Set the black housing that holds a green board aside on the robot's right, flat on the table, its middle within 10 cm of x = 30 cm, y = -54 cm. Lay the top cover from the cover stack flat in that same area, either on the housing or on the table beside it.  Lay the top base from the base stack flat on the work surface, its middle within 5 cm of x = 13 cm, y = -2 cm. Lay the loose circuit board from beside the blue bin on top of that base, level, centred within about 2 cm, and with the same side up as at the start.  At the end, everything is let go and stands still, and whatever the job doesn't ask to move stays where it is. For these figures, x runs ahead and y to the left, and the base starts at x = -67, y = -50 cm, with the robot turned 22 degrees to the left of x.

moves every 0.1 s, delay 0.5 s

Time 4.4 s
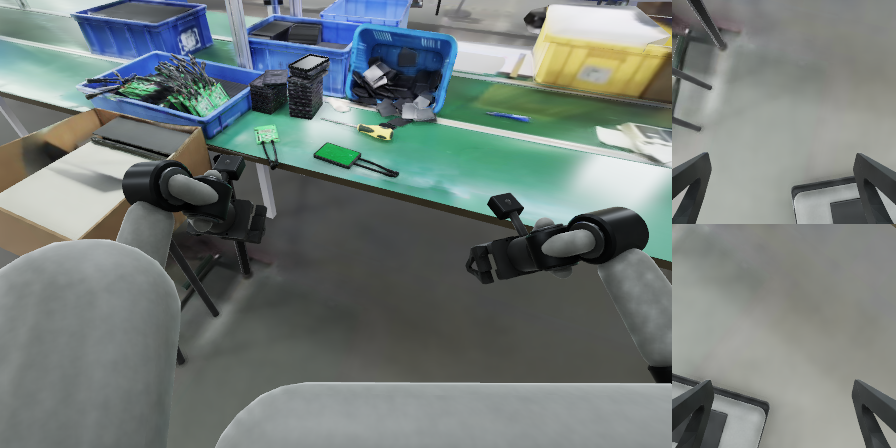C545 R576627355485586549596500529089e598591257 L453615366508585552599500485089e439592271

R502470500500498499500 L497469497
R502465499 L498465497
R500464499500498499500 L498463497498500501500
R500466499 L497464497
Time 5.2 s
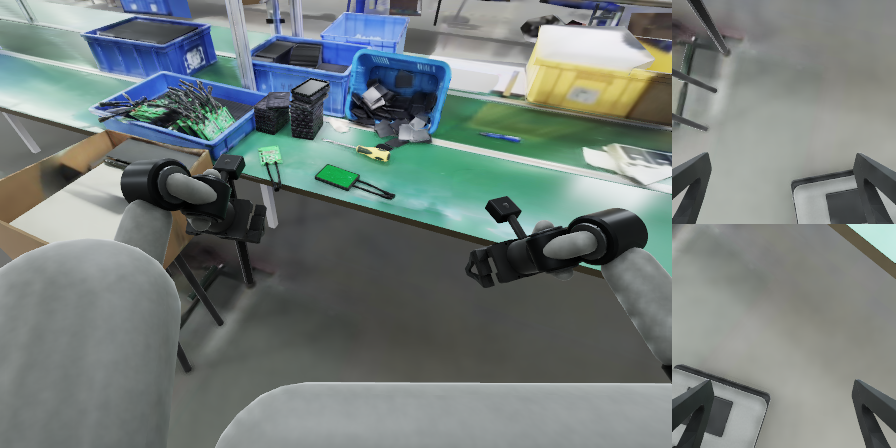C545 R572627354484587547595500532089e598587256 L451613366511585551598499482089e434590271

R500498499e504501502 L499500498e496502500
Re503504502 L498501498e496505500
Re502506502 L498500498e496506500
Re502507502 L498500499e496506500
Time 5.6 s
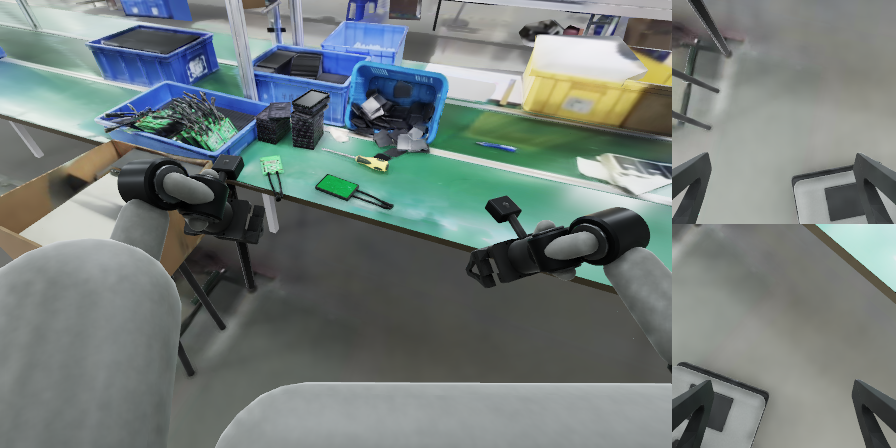C545 R576632352483587547594499535089e604591255 L453617362509585551599500483089e438595268

Re501507502 Le496506500
Re501508502 Le496507500
Re501508503 Le496507500
Re501508503 Le496507500
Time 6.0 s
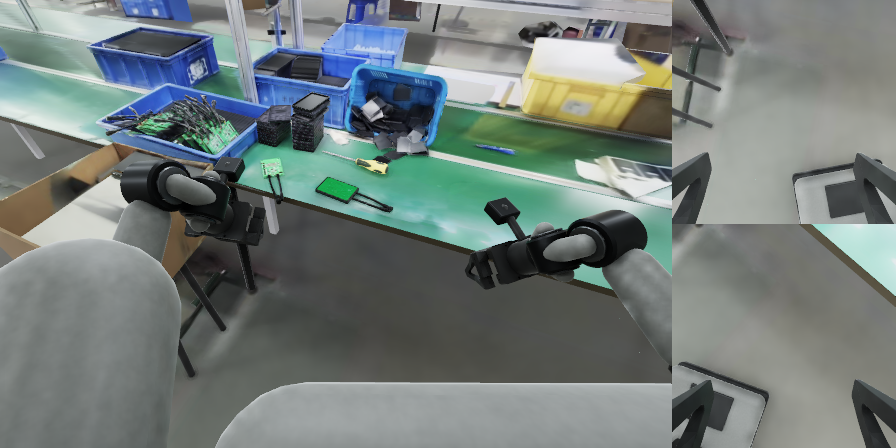C546 R576634353482587547593499536089e605591256 L453619363508586550599500484089e439595268

Re501508503 Le496507500
Re501508503 Le496507500
B505502498
B509504497
B514506497
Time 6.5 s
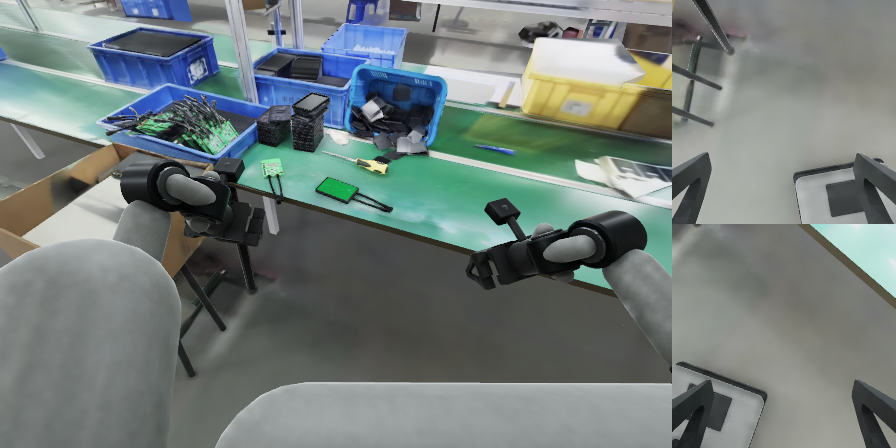C546 R576634353483587547593499536089e605591256 L453620362508586550599500484089e439595269

B517507497
B518508497
B518508497
B518508497
B518508497
B518508497
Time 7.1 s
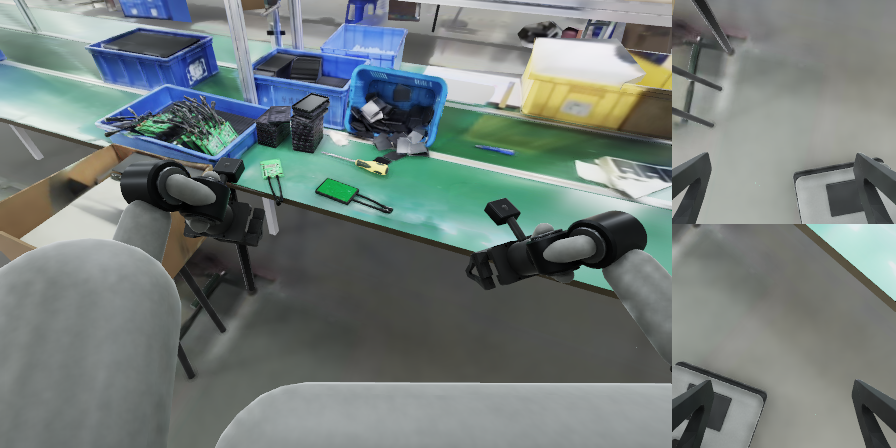C546 R576634354483587547593499536089e605591256 L453620363508586550599500484089e438595269

B518507496
B518507496
B518507497
B518508497
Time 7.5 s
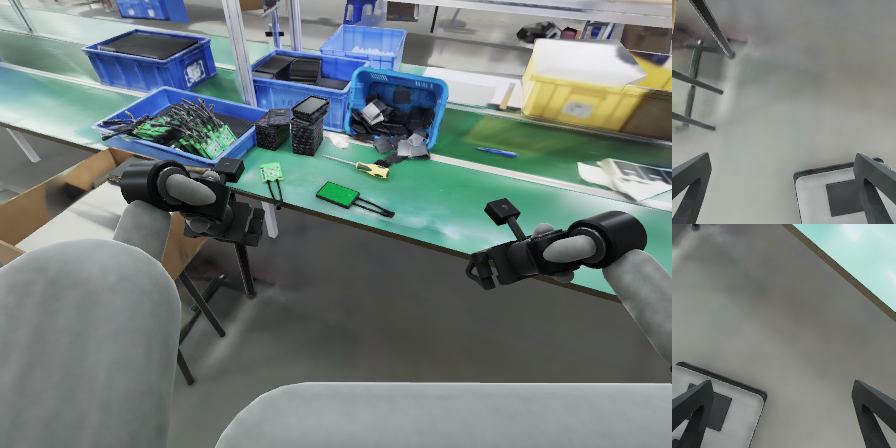C545 R574632351484587547594499534089e602589253 L451618362509586550598500482089e435593269

B518508497
B518508497
B518508496
B518508496
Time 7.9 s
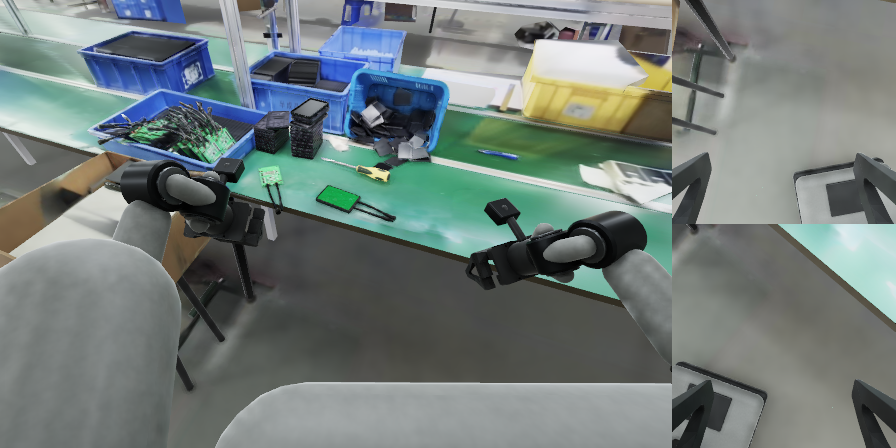C546 R574634349483587547593499536089e603590252 L451619359508586550599500483089e437595265

B518508496
B518508497
B518508497
B518508497
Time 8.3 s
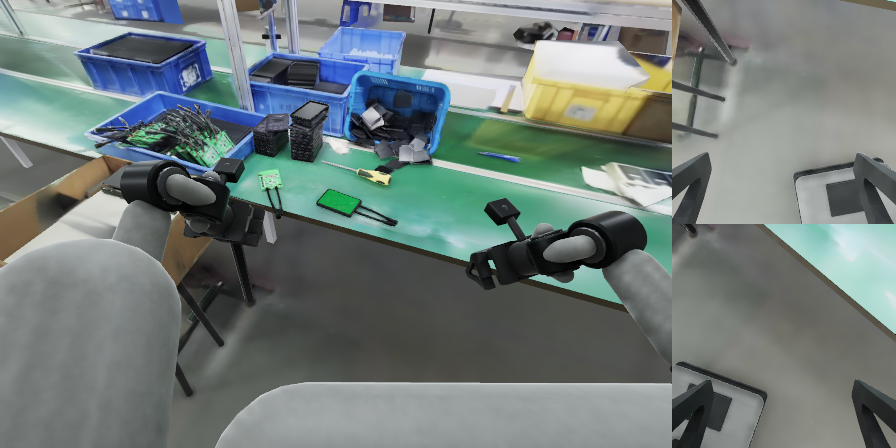C546 R576634350483587547593499536089e605590253 L453619360508586550599500483089e438595266

B518508497
B518508496
B518507497
B518507497
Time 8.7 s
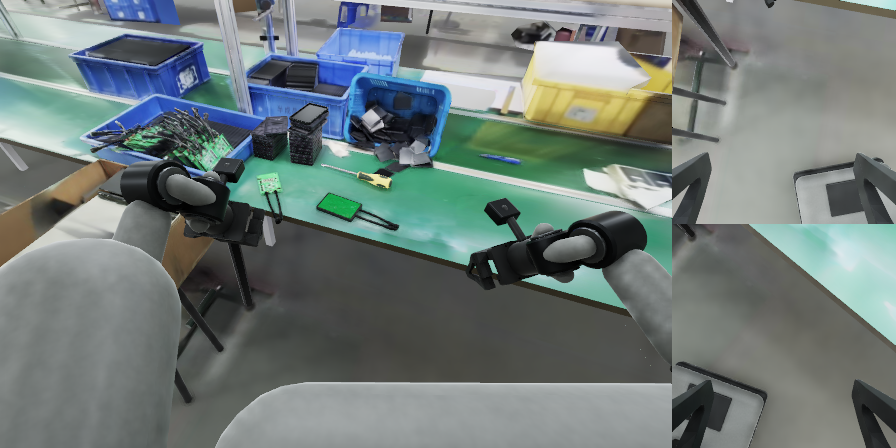C545 R575632353483587547593499536089e604588256 L452617363508586550599500483089e437593269

B518507497
B518508496
B518508496
B518508497
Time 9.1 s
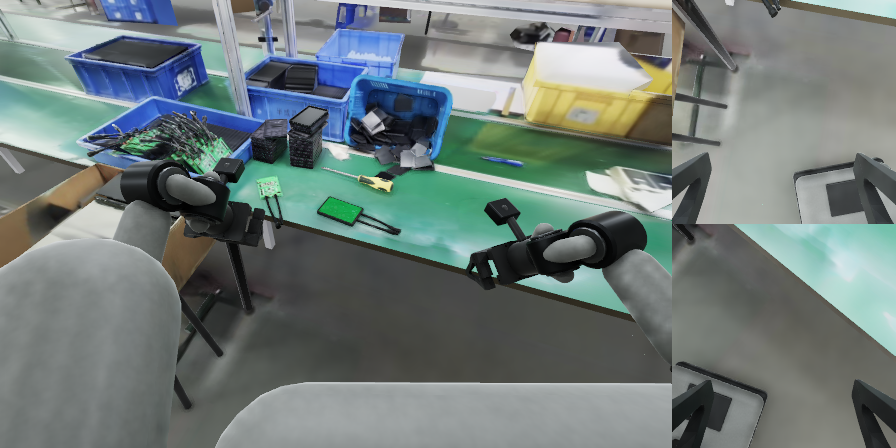C546 R579634349483587547593499535089e607591252 L456620359508586550599500483089e441595265

B518508497
B517508497
B517508497
B518508497
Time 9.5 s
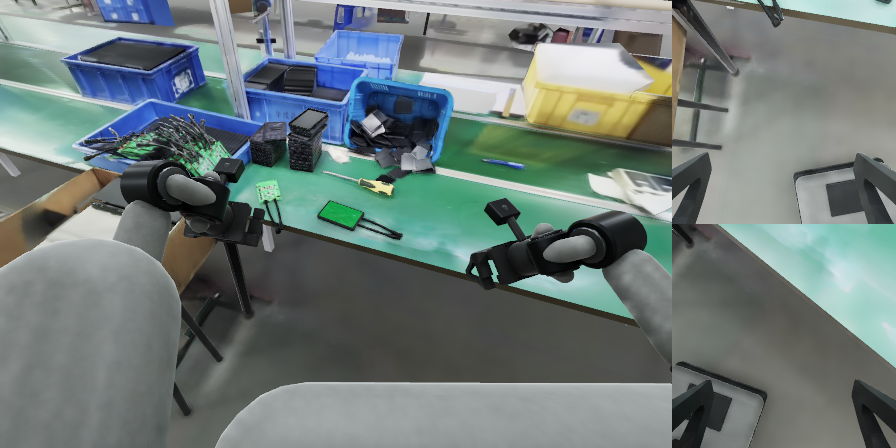C546 R576633353483587547593499536089e605590256 L453619362508586550599500484089e438594268

B518508496
B518508496
B518508497
B518508497
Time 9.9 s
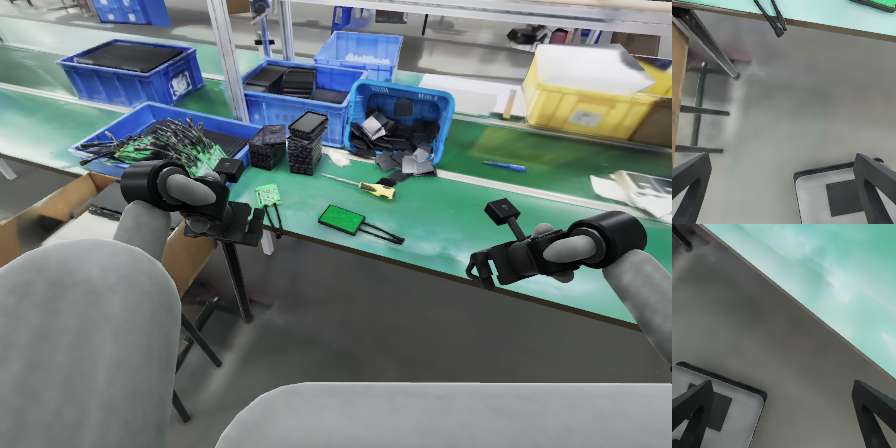C546 R572634354483587547593499536089e601591257 L449620364508586550599500483089e434595270

B518508497
B518508497
B518507496
B518507496
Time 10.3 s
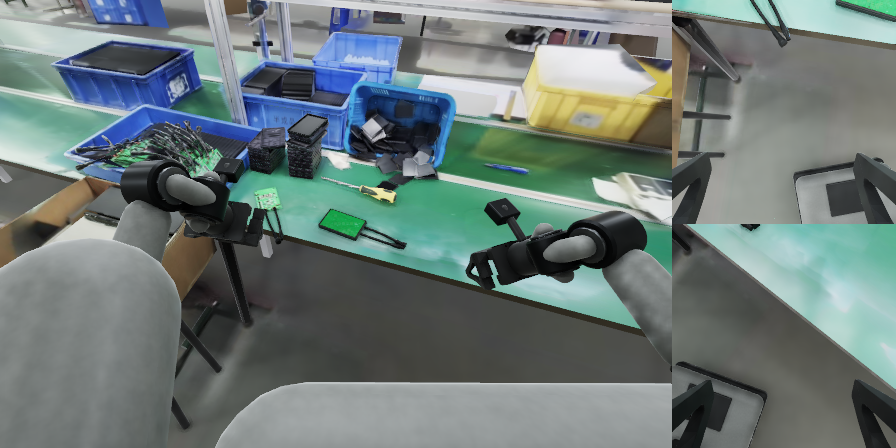C546 R575633350483587547593499536089e604590253 L452619359508586550599500484089e438594265

B518507497
B518508497
B518508497
B518508497
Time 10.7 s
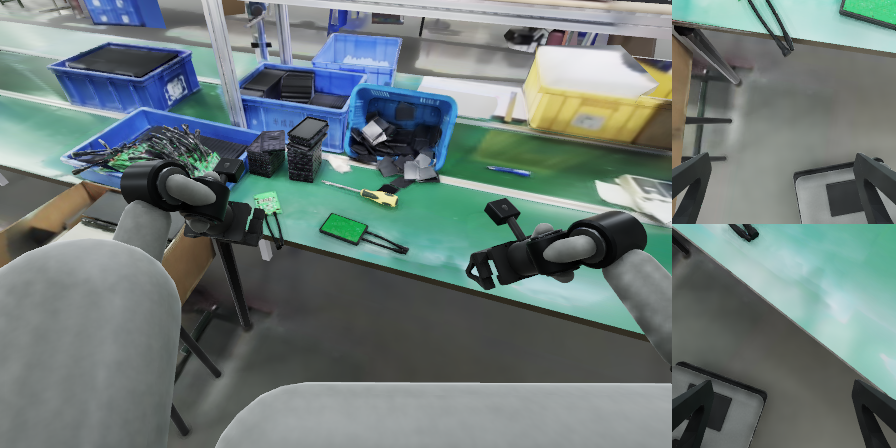C545 R579634352483587547594499535089e608590254 L456619362508586550599500483089e441595268

B518508497
B518508497
B518508496
B518508496
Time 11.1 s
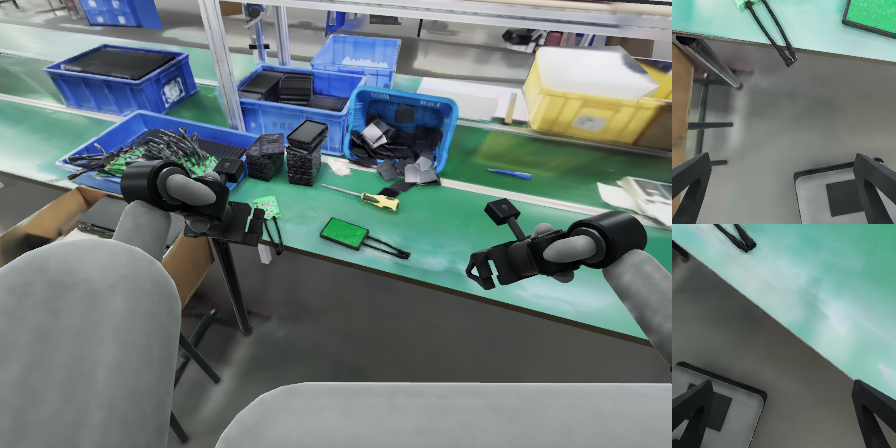C545 R577629351483587547594499535089e606585253 L454614361508586550599500483089e439590267

B518508497
B518508497
B518508497
B517508497
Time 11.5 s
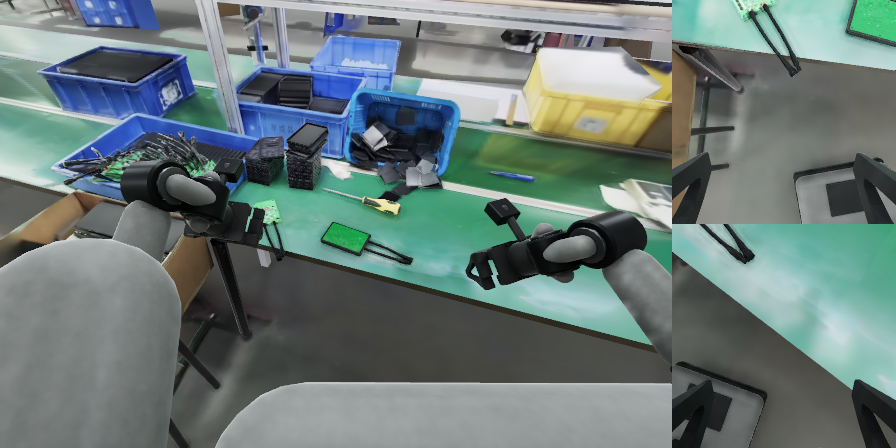C546 R575634350484587547594499535089e603590253 L452620361508586550598500483089e437595267

B517508497
B517508496
B518508496
B518508497
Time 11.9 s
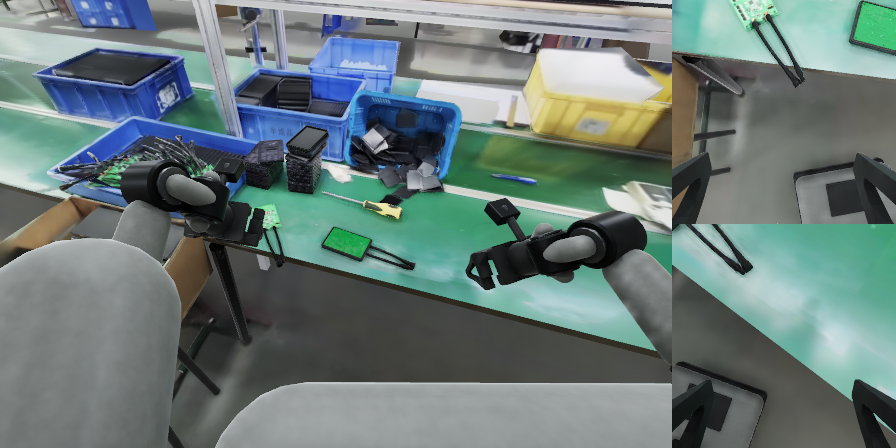C545 R577629347483587547594499535089e606585249 L454614358508586550599500483089e439590264

B518508497
B518508497
B518507497
B518507496
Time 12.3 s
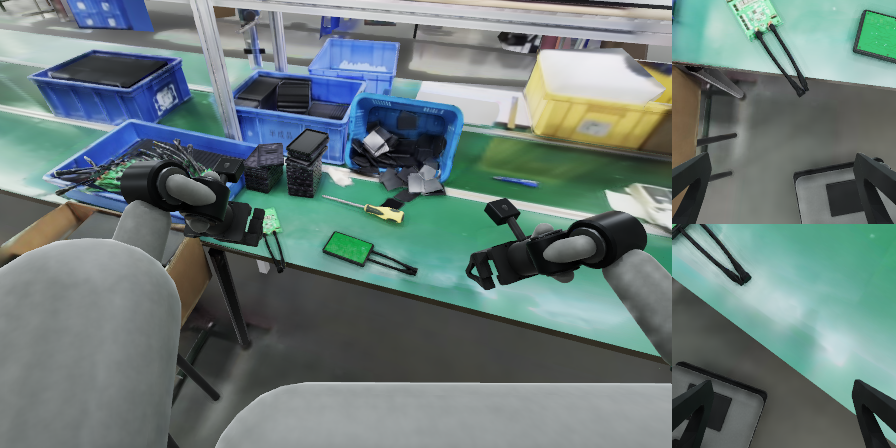C546 R580635349484587547594499535089e608591252 L457620360508586550598500483089e441596266

B518507496
B518508497
B518508497
B518508497
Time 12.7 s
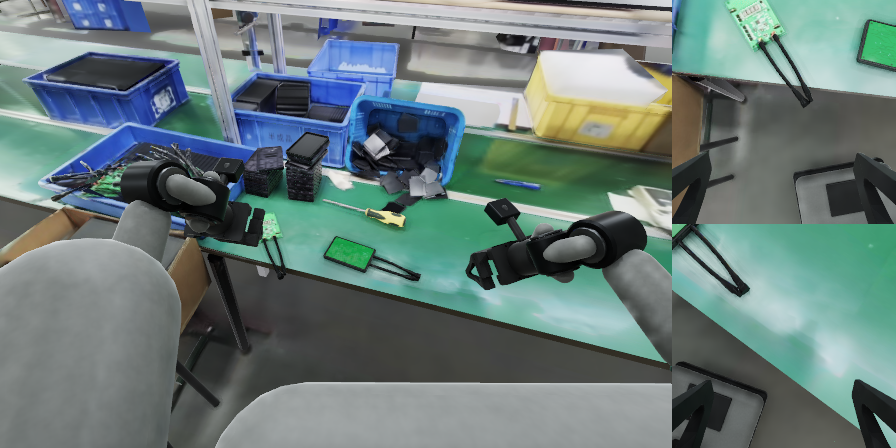C546 R574634350484587547594499535089e602590252 L451619361509586550598500482089e435595267

B518508497
B518508497
B518508496
B518508496
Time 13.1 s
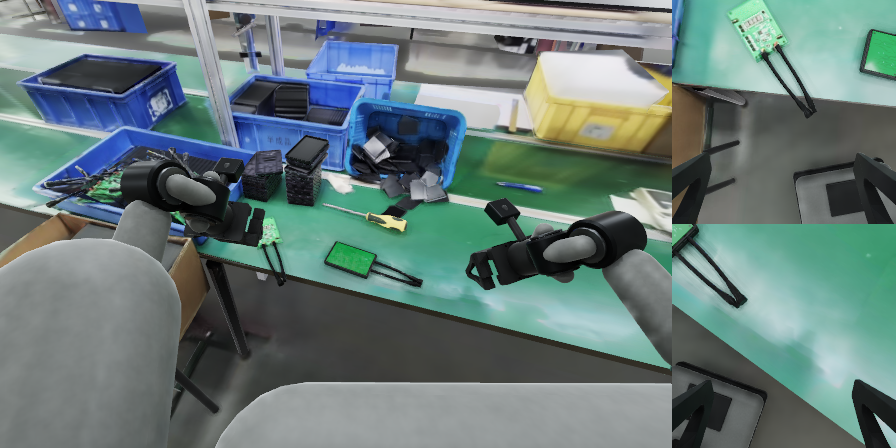C546 R576633351483587547594499535089e604589253 L453618361508586550599500483089e438594267

B518508497
B518508497
B518508497
B518508497
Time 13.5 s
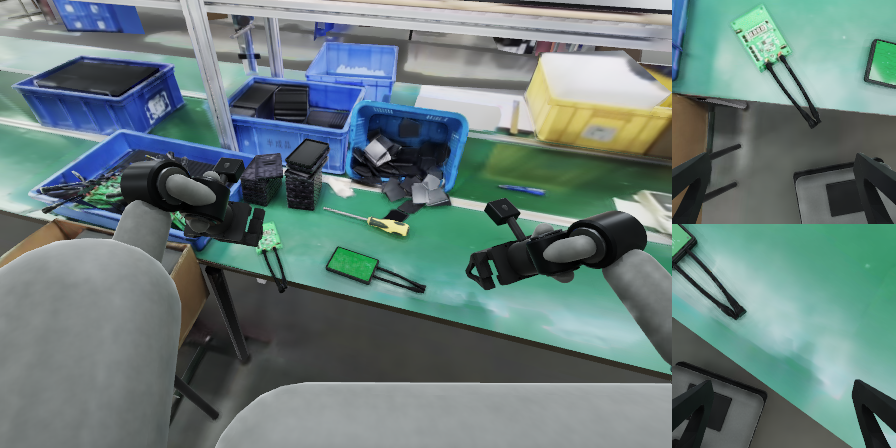C545 R573637352483587547593499536089e602593254 L450622360508586550599500484089e436598266

B517508496
B517508497
B517508497
B518508497
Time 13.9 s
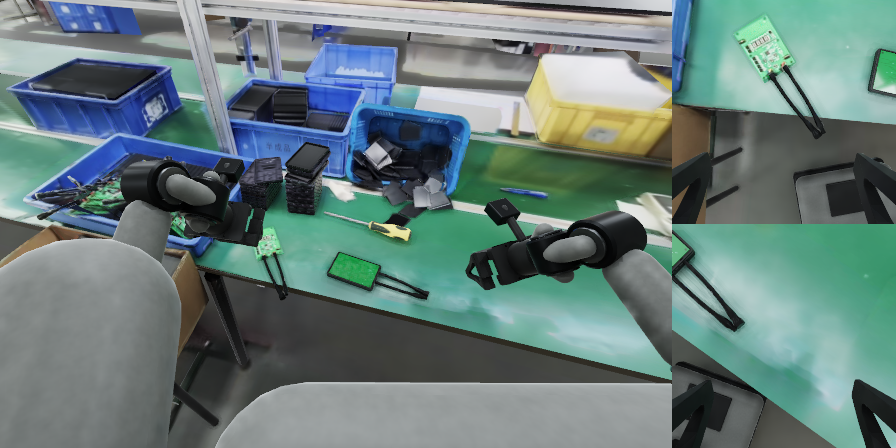C546 R578636353484587547594499534089e605592255 L455622364509586550598500482089e439597270

B518508497
B518508496
B518508496
B518508497
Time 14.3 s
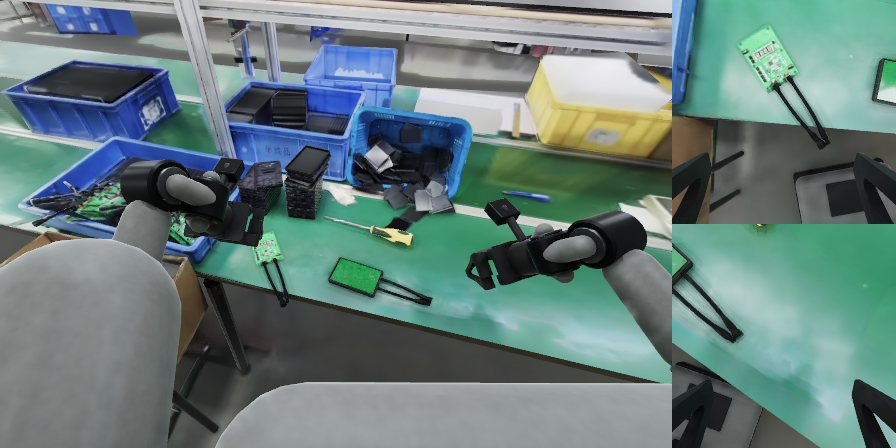C545 R573633351483587547594499535089e602589253 L450619361508586550599500483089e435594267

B518508497
B518508497
B518507497
B518507496
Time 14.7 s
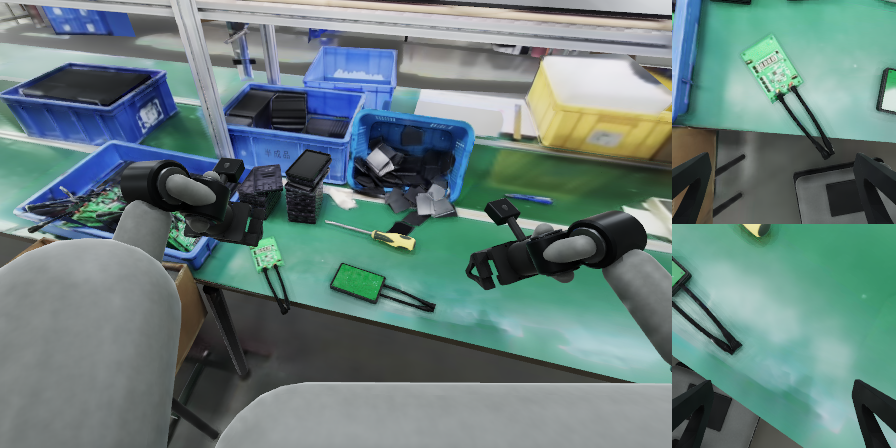C545 R576631349483587547593499536089e605587252 L453616359508586550599500484089e438592265

B518508496
B518508496
B518508497
B518508497
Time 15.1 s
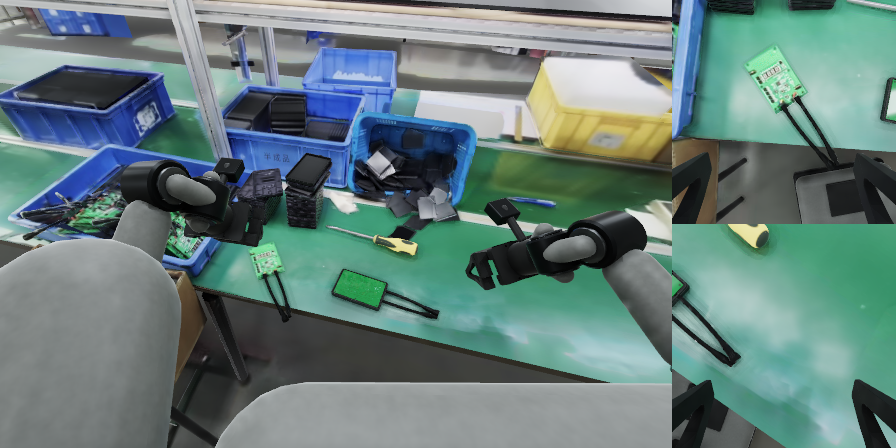C546 R573634352483587547593499536089e603590254 L450619361508586550599500484089e436595267

B518508497
B518508497
B518508497
B518508496
